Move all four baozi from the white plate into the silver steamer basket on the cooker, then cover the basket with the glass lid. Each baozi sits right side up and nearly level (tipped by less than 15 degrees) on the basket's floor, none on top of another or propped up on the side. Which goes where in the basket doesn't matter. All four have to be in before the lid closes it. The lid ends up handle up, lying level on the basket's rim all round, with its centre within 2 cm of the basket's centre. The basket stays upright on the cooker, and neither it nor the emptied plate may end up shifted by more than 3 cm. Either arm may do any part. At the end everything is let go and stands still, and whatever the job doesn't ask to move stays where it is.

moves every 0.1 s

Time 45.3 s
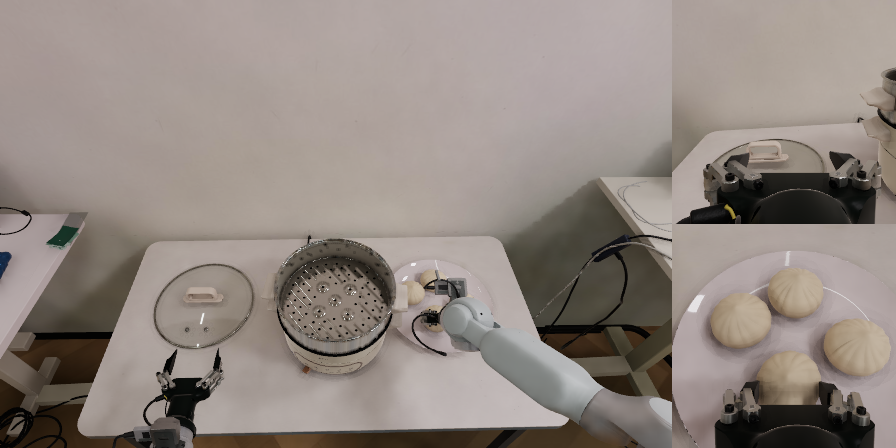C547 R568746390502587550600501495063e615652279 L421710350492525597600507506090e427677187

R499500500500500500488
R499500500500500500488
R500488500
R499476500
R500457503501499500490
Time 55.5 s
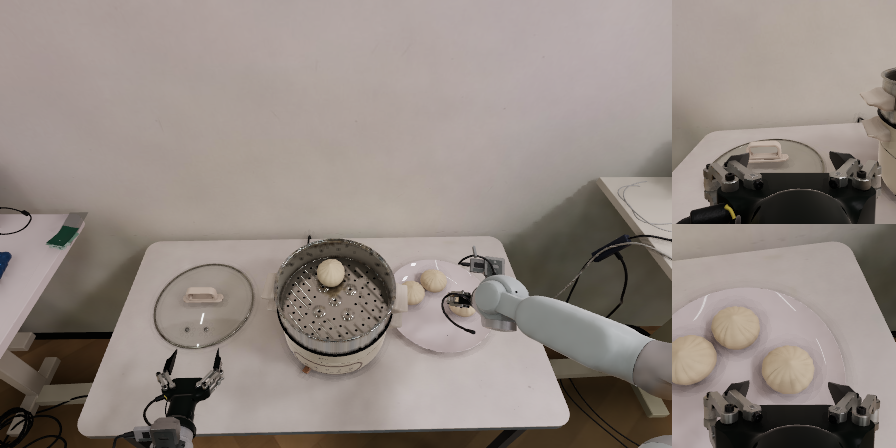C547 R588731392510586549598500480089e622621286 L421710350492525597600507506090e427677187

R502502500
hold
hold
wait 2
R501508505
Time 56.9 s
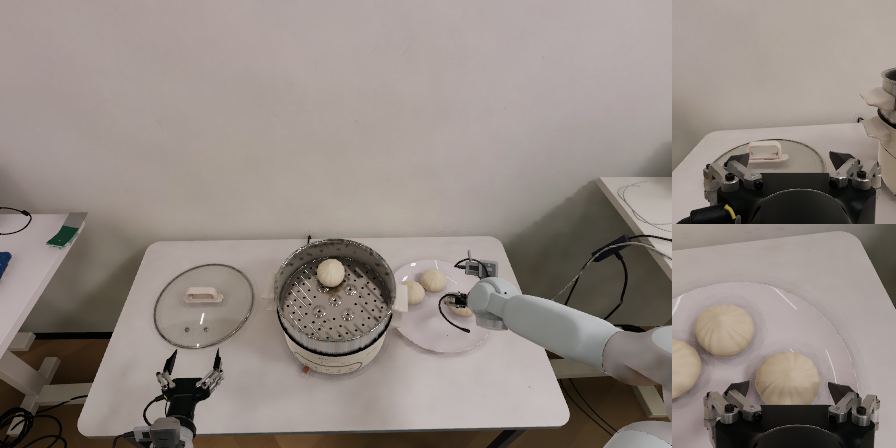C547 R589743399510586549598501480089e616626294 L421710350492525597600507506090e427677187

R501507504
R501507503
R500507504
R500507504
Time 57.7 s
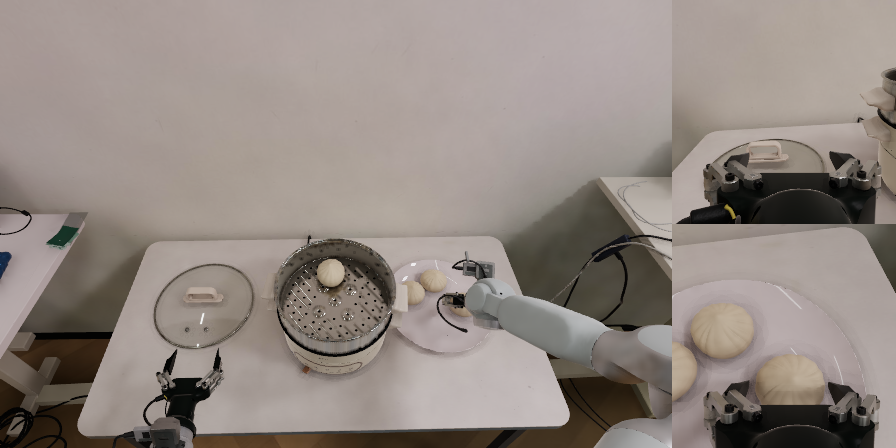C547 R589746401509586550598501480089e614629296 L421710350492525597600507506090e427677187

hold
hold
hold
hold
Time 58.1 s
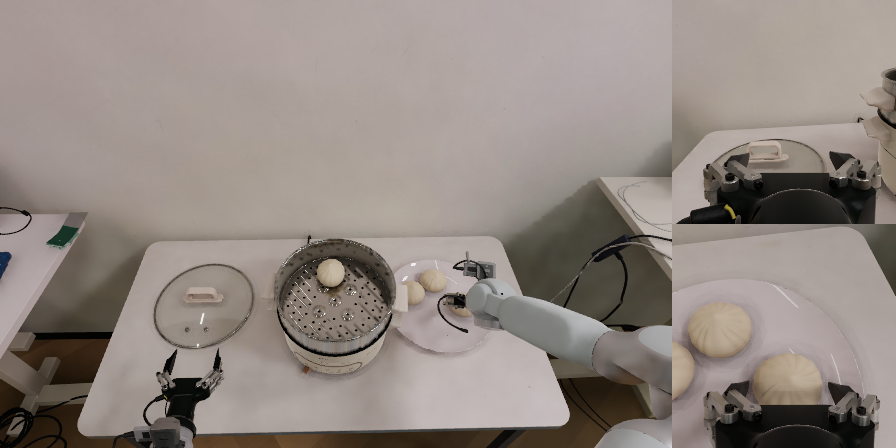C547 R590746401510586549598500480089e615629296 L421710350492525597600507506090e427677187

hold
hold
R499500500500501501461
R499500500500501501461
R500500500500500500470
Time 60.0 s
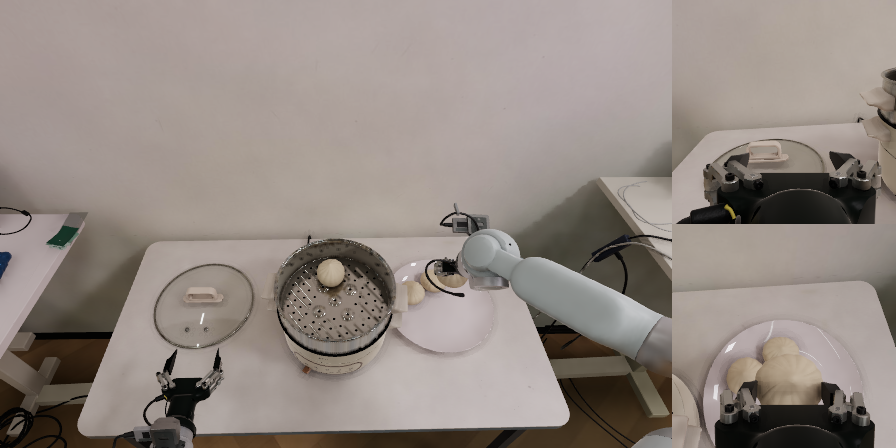C547 R570702397504587549600500491067e620615289 L421710350492525597600507506090e427677187

R450458499502494500490
R454468498501495500490
R457476499501495501490
R462481499501496500490
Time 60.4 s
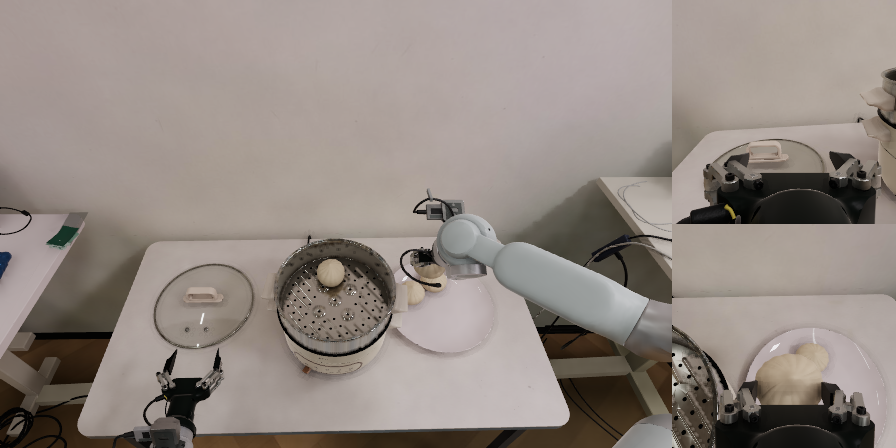C547 R554692395502587549600500496067e617612294 L421710350492525597600507506090e427677187

R474487499501497500490
R472490499501497501490e491489512
R468491498501497500490e488488516
R460490497501496499490
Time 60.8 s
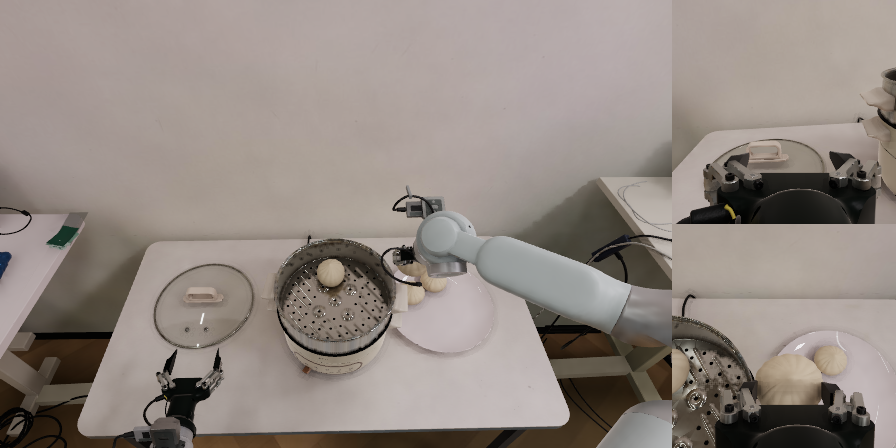C547 R543688394500587550600501499067e614609299 L421710350492525597600507506090e427677187

R472493498
R471496497500497500490
R467497497
R458497496500497500490
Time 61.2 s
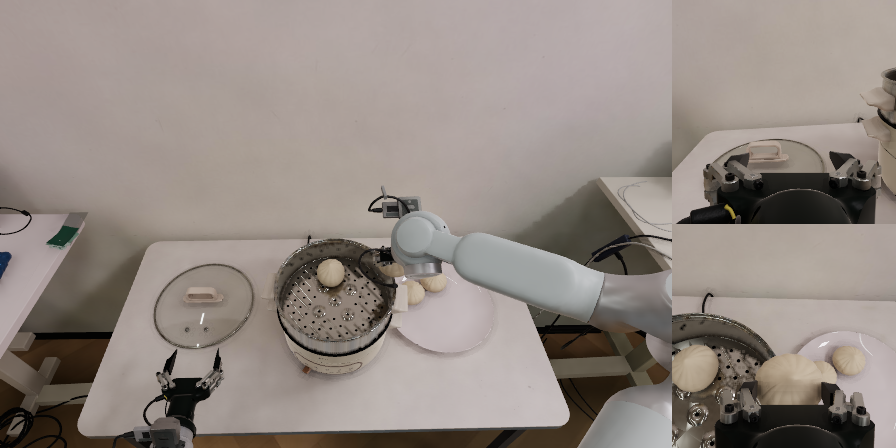C547 R531687392499587550600500501067e608608305 L421710350492525597600507506090e427677187

R470498497500497500490
R471498497500497501490
R467499496500498500490
R459499496501497500490
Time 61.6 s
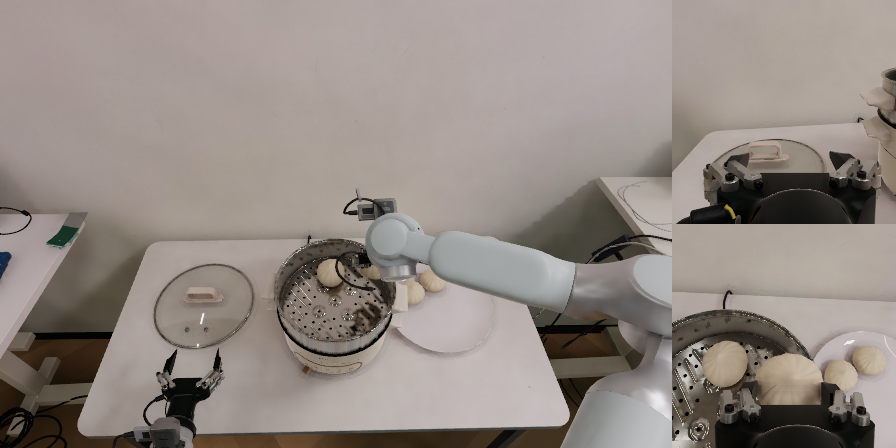C547 R519687391498587550600501504067e602608311 L421710350492525597600507506090e427677187

R471499497
R473499497500498500490
R467499497500498500490
R458499496500497500490
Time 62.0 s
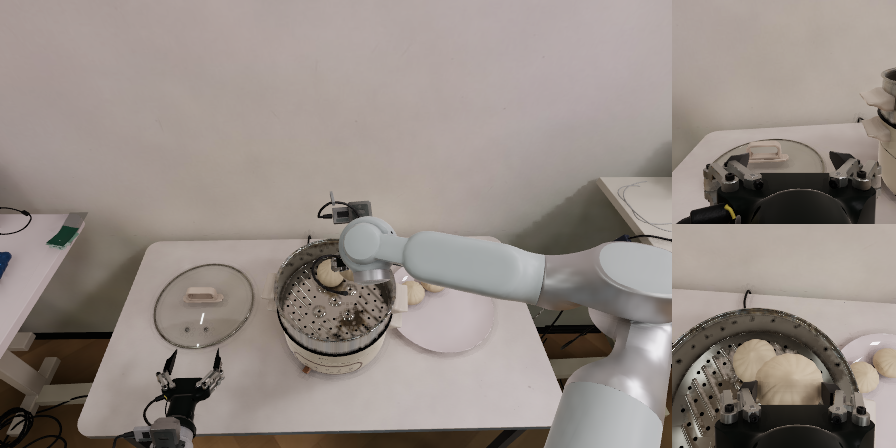C547 R508687389496586550600500507067e594608317 L421710350492525597600507506090e427677187

R472499497
R472501497500498500490
R468503497500498500490
R459504494500497501490
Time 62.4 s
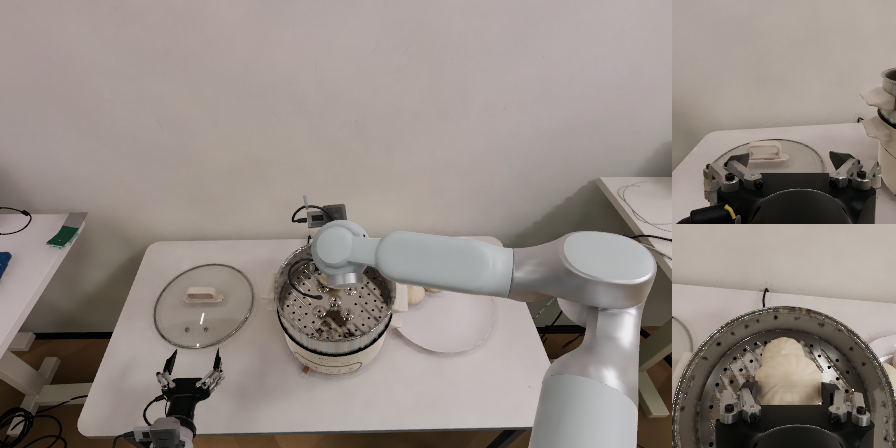C547 R496688387495586550600500509067e586609322 L421710350492525597600507506090e427677187

R473502496
R478512497500498500490
R478521499
R476526496500498500490
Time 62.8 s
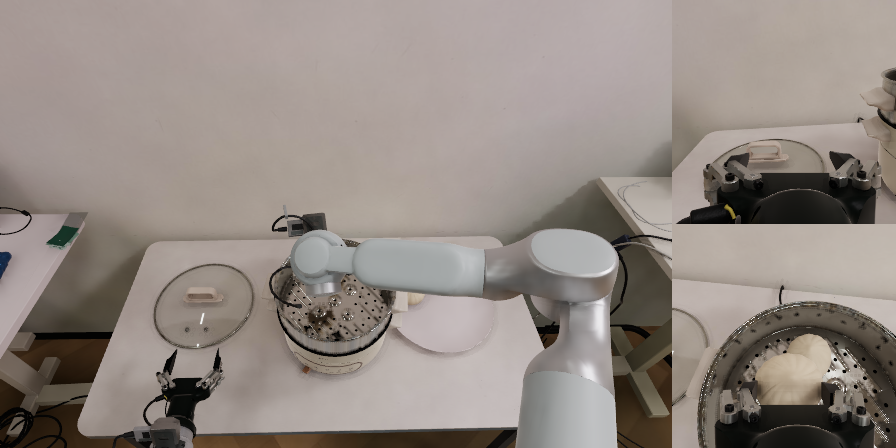C547 R487693386494586550599501511067e579612326 L421710350492525597600507506090e427677187

R484528496
R492528498e490509504
R496526499e492508503
R498520500
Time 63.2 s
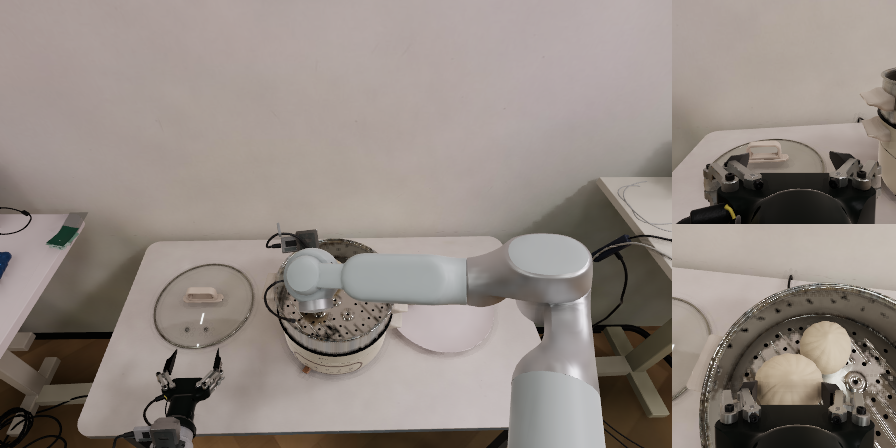C547 R484703386493586550599501512067e575616327 L421710350492525597600507506090e427677187

R498513499
R499510499
R498509501
R499509501
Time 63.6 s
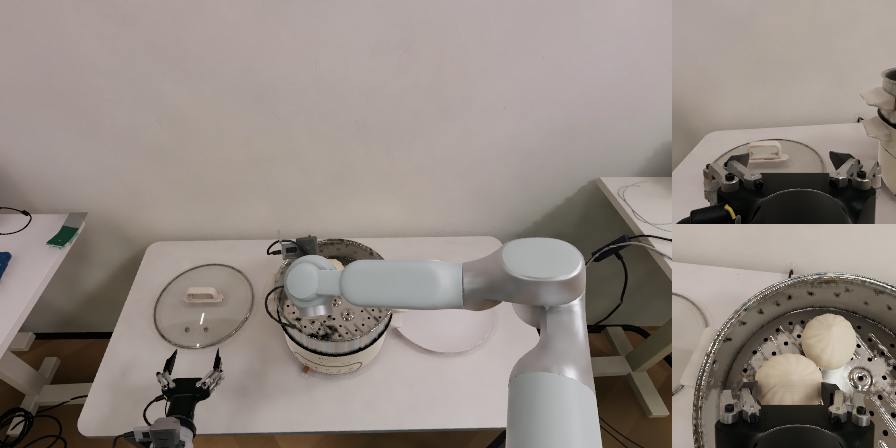C547 R484707386493586550599501512067e574618327 L421710350492525597600507506090e427677187

R499508500
R499508500
R499508500
R499508500
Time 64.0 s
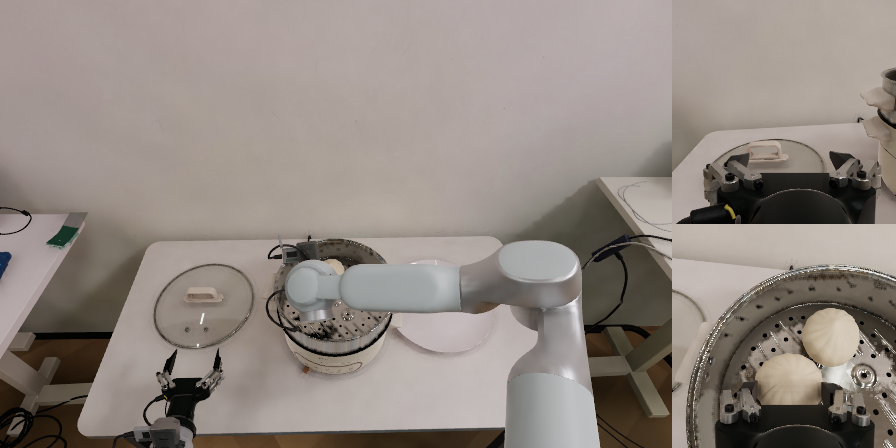C547 R484710385493586550599501512067e574619327 L421710350492525597600507506090e427677187

R498505501
R499502501
hold
hold
hold
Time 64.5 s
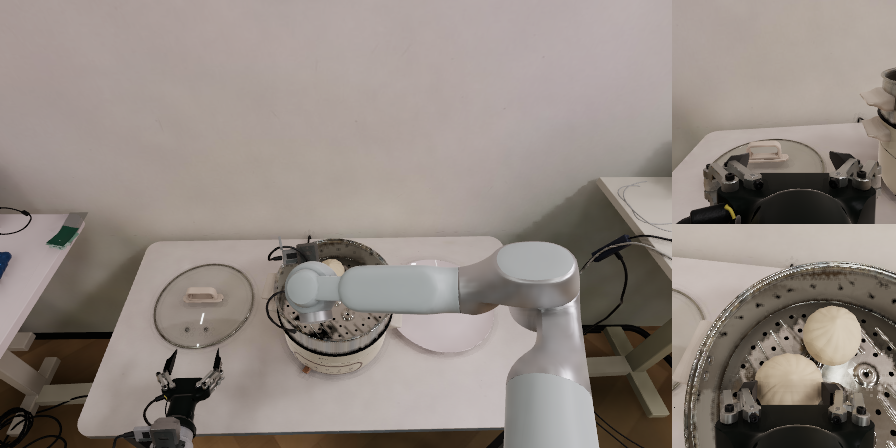C547 R484711386493586550599501512067e573620327 L421710350492525597600507506090e427677187

R499499500500500500523
R499498500500500500523
R499496500500500500519
R499495500500500500506
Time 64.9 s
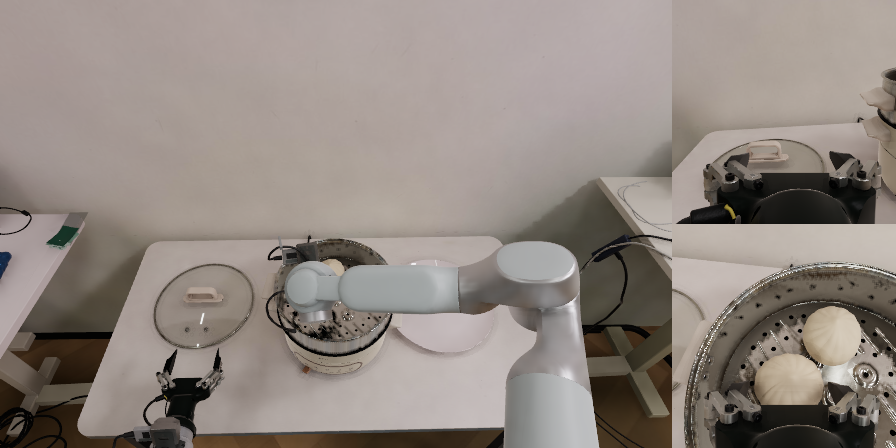C547 R484711386493586550599501512088e574619327 L421710350492525597600507506090e427677187

R499483500
R499472500
R506457504
R515449507500502500500
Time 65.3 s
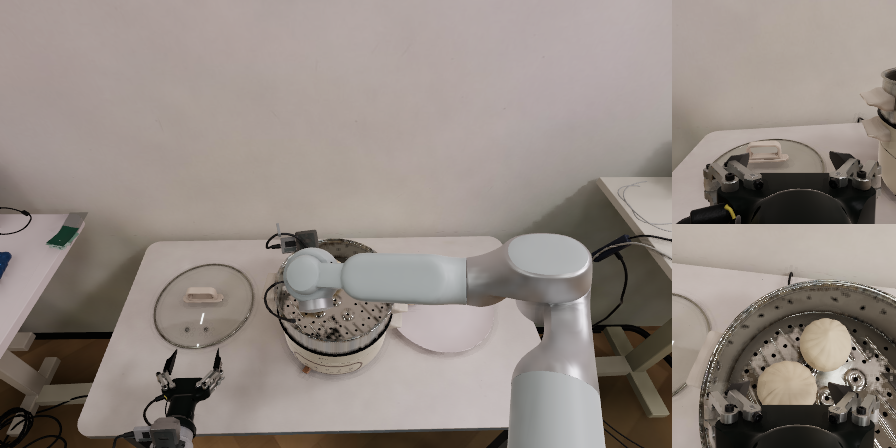C547 R485700385494587549599500512088e576615327 L421710350492525597600507506090e427677187

R526461511501505500500
R532477514502505501500
R537490511500506500500
R526493508500504500500
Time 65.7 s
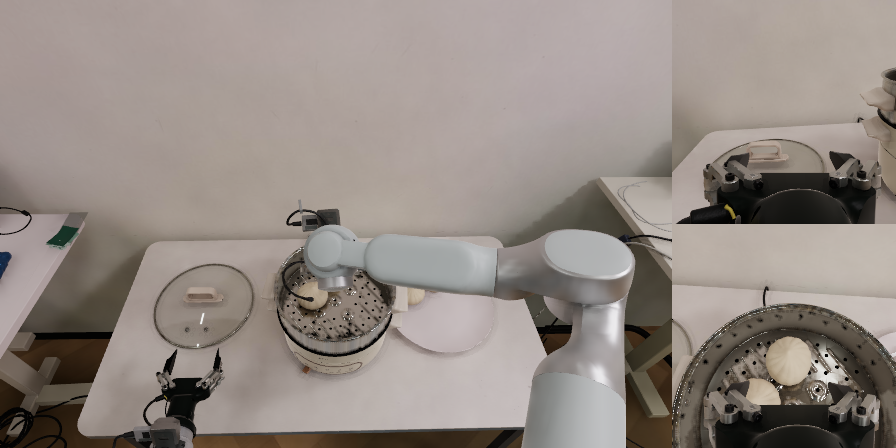C547 R496692390497587550600501505088e584610323 L421710350492525597600507506090e427677187

R525496508500504500500
R530498509500505500500
R538498512500506500500
R527499508500504500500
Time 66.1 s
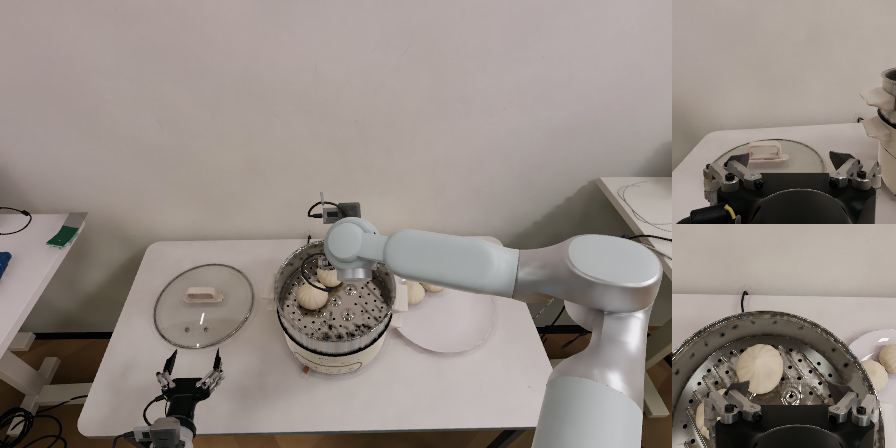C547 R506691393499587550600501500088e589610321 L421710350492525597600507506090e427677187

R528499509501505500500
R532499510500505500500
R539499511500506500500
R528498509500504500500
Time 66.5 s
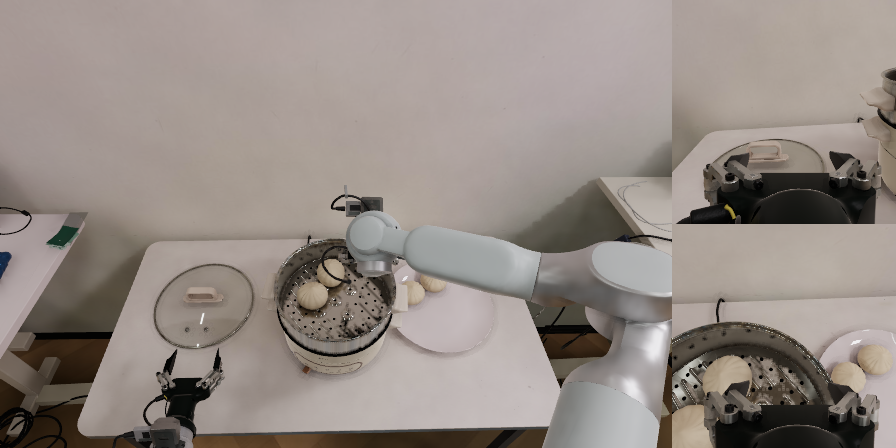C547 R518691397503587550600501494088e595609317 L421710350492525597600507506090e427677187

R527499508500504500500
R532499510500505500500
R540499512501507500500
R528498509501505500500e511505491
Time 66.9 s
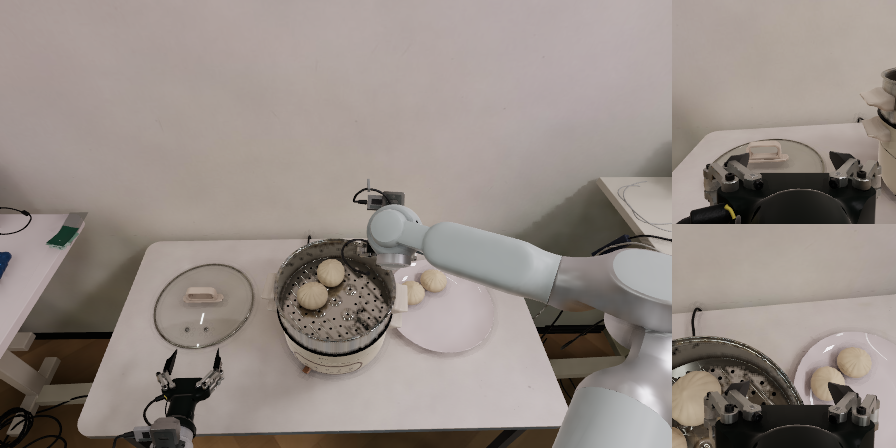C547 R530691401506586550599501487088e600609313 L421710350492525597600507506090e427677187

R527500508500504500500e510506491
R531502509500505500500
R539502512500507500500
R527501508500505500500
